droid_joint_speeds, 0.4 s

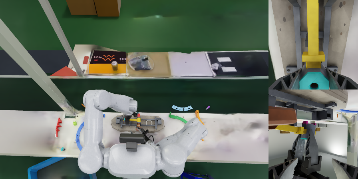R joints -26 -49 -55 -122 -150 34 67, 258 14 138, 70 70 -14, -71 70 1, 45. L joints 151 90 -120 -101 -93 38 -18, 348 81 107, 1 16 -99, -100 -2 -1, 32. Camera -124 -32 1317, 53 4 -85, 3 -100 -2

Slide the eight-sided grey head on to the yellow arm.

[0.00, 0.00, 0.00, 0.00, 0.00, 0.00, 0.00, 0.45, 0.01, 0.02, -0.01, 0.02, -0.02, 0.00, 0.01, 1.00]
